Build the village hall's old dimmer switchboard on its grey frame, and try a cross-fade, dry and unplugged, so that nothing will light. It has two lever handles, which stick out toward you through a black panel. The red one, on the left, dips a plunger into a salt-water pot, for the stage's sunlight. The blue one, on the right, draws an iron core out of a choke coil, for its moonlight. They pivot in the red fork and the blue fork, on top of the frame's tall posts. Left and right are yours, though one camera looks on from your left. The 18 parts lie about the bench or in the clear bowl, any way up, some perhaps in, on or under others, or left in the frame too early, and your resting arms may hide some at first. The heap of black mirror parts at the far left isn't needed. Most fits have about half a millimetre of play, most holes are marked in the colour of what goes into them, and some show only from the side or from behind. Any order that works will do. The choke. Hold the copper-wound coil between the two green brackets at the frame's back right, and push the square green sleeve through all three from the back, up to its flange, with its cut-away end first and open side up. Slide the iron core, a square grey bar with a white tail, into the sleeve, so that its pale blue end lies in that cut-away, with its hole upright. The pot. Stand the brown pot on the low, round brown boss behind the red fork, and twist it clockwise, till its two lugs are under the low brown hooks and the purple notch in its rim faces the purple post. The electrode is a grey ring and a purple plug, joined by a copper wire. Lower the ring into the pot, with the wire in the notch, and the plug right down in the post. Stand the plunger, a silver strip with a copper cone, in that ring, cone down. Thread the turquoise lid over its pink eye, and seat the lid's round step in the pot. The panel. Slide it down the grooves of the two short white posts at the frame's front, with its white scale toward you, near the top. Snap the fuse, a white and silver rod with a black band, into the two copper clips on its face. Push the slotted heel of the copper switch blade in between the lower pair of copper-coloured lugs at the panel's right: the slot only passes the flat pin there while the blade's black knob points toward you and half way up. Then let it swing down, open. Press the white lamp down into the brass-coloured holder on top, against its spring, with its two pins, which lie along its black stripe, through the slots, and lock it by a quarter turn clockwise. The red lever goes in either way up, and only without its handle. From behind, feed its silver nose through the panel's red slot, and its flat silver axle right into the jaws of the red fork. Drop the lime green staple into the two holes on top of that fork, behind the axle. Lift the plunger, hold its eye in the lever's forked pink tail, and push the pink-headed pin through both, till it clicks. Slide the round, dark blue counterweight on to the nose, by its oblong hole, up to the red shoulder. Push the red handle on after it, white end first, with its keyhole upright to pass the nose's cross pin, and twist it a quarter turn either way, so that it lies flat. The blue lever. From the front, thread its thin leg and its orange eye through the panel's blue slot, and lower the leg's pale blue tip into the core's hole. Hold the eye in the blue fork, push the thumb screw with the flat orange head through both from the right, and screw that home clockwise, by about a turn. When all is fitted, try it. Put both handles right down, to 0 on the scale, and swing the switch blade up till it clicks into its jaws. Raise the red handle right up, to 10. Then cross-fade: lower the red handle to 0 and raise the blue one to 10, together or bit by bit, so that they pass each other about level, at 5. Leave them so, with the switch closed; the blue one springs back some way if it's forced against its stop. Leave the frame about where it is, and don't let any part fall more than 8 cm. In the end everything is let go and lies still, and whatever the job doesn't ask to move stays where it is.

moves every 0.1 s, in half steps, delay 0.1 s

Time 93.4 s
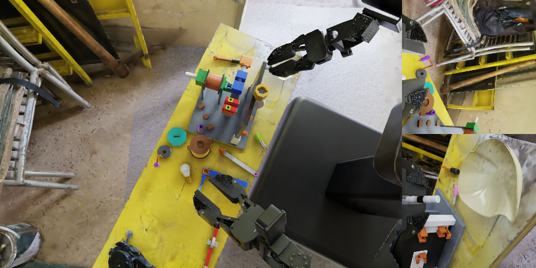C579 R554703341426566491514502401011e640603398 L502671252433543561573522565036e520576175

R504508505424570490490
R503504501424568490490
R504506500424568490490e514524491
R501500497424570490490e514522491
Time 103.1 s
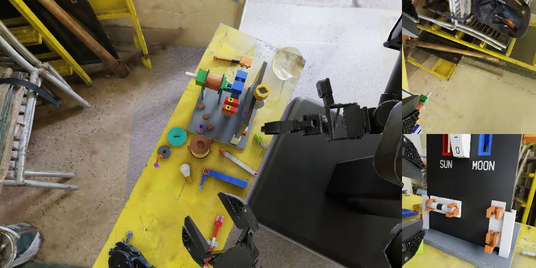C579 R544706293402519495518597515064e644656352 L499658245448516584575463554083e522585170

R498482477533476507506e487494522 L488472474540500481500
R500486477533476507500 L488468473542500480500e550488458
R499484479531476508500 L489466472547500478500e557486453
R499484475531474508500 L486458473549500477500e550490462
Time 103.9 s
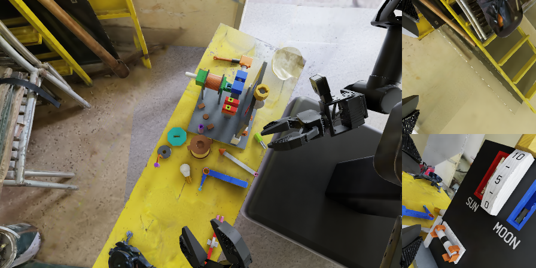C579 R543699282407518469496581558073e635652364 L496648237451484586561424521083e534583161

R496478478531476508500 L486472480537502484500
R497476475531474508500 L491484486520500490500
R497476475529474510500 L494496496
R497476475529476510500e481476530
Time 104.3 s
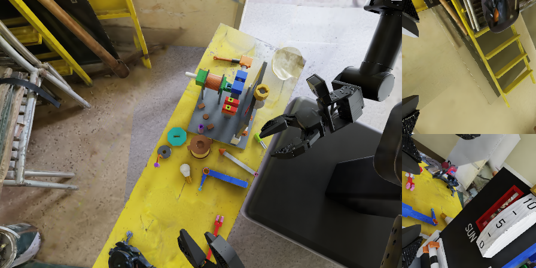C579 R542696277412521457481566572073e630647371 L494644234450472582554416505083e535583160

R497478475529476508500e483476528
R495474476529476508500
R492472478529476510500
R495472476529476510500
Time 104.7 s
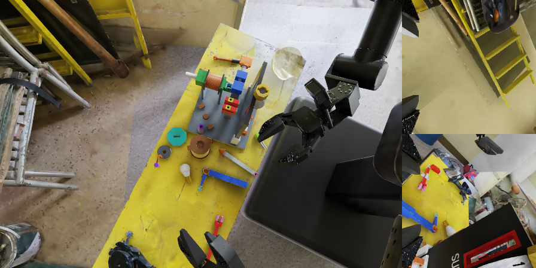C579 R542693272419527448465549580073e625643377 L494644234450472582554416505083e535583160

R497474475531476508500
R497474475531476508500
R497472474529474510500
R497474474529474508500
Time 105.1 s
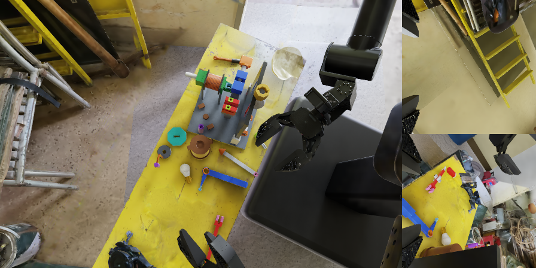C579 R541690268427536442449528581074e617638381 L494644234450472582554416505083e535583160

R497474474529476508500
R495472474529476508500e449482500
R495472474529474508500e443482496
R489468476531476508500 Le511502494
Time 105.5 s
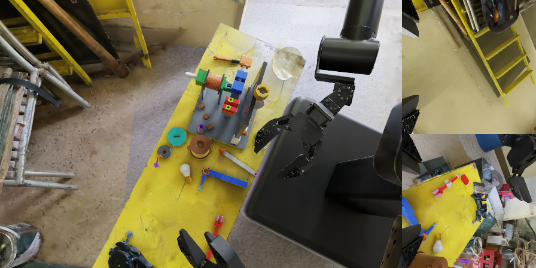C579 R541686263436546439434509575074e606633381 L494644234450472582554416505083e535583160

R485468478530476506500 Le511502494
R480464480530476506500
R472464487533480503500
R457456495533484498500
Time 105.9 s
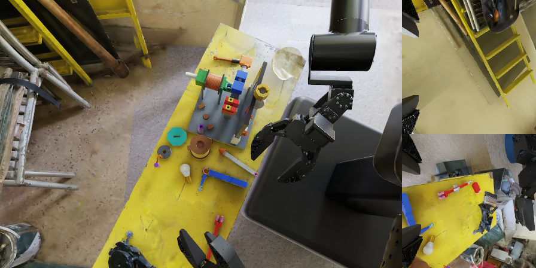C579 R539682259447561442422491561074e587625377 L494644234450472582555416505083e536583159

R441448503534486494500
R425450517526498490500
R421452528517510487500e448452468
R430466530511514485500e464464477
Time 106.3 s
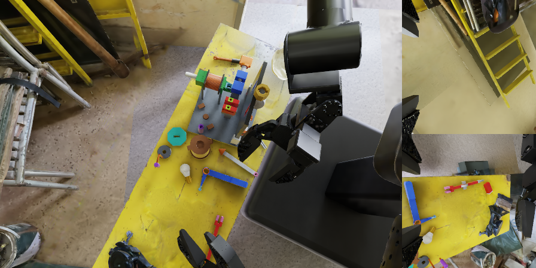C579 R531674260455575451418488556074e571615369 L494644234450472582555416505083e537584159

R432468530509514484500
R432472534510514481500
R432474536511516483500
R436494539511512485500
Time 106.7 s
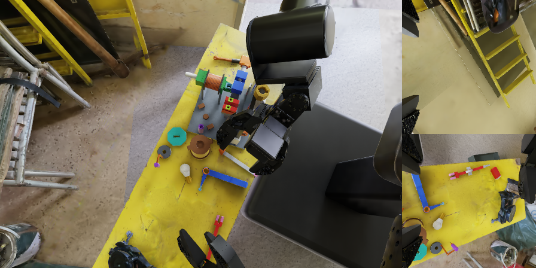C579 R519669266463584460422495562074e565606365 L494644234450472582554416505083e537584159

R437514543511508483500
R440524546510506481500
R453542539509500490500
R468560533507496495500
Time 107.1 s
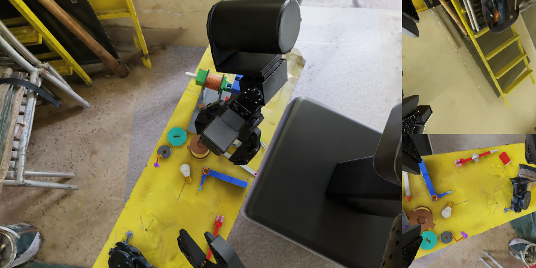C579 R506672274472590468424499565074e560600360 L494644234450472582554416505083e537584159

R485572529506492493500
R492548518505494496500
R494548517503494497500
R491556516503492497500
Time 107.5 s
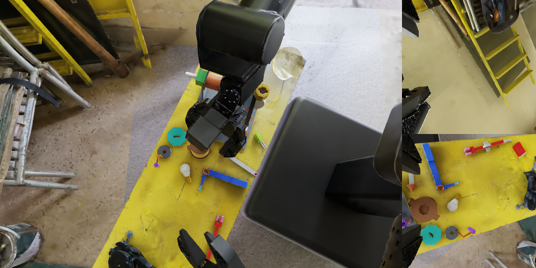C579 R504682278476592469421500561074e560602358 L494644234450472582554416505083e537584159

R493562522503492497500
R495548515504492499500
R497530510 Le509502495
R496524508e503518497 Le511502494
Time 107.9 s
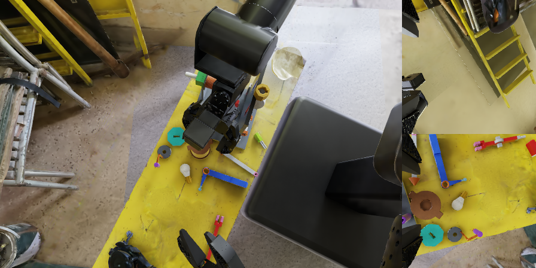C579 R503692281479593469418500557074e560604357 L494644234450472582554416505083e537584159

R496524506500496500500e504518499
R498526507
R496520508502498499500
R498518507
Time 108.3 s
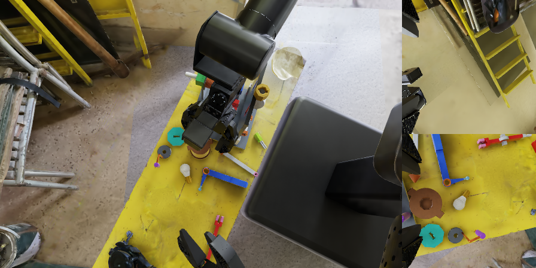C579 R503697282480593469416500555074e560606357 L494644234450472582555416505083e538584158

R498514505
R496514506500498500500
R498514505
R496512506503498501500
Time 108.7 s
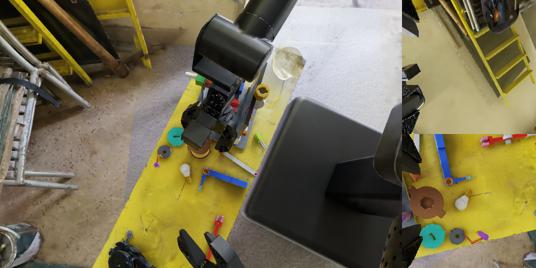C579 R502699282481593469416501554074e560607356 L494644234450472582555416505083e538584158

R497510503
R499506503
R497504503
R499502503
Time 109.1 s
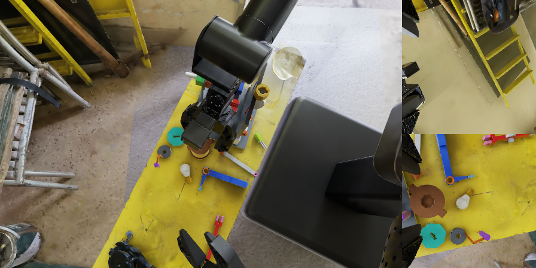C579 R502700283481593470415500553074e560607356 L494644234450472582554416505083e538584158

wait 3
R496518500
R494530496498498501500
R496534495
R497524497
R496518495
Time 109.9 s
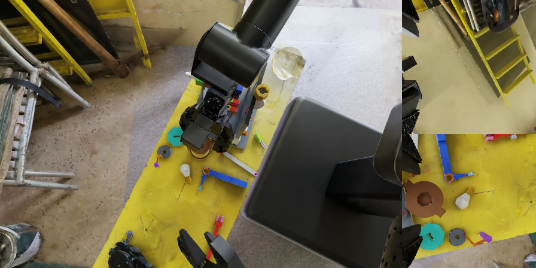C579 R501705282481593469415500553074e560609354 L494644234450472582554416505083e538584158

R496516495
R498516494e503522490
R498516494e505524492
R499514492
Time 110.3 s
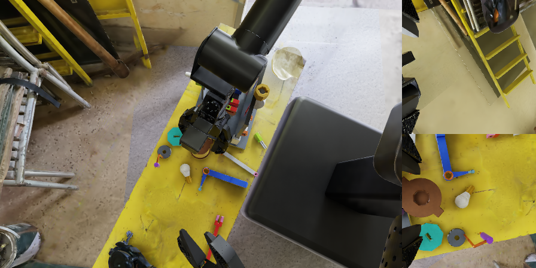C579 R500708282481593470415499553074e560612353 L494644234450472582554416505083e538584158

R498512494
R497508497500500500460
R499504498500500500460
R499500498500500500460
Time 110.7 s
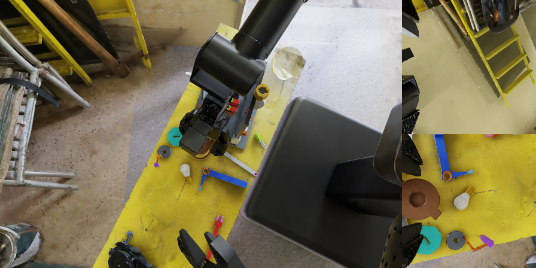C579 R500710281481593469415500553057e560614352 L494644234450472582554416505083e538584158

R500500500500500500460
R500500500500500500460
R500500500500500500460
hold
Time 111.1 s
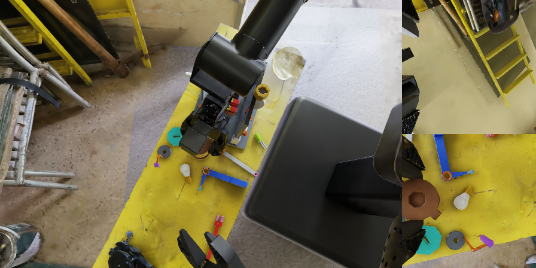C579 R500710281481593469415500553058e560613352 L494644234450472582554416505083e538584158

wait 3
R500480500
R500458500
R496434495
R495424493
R495420491487504499490
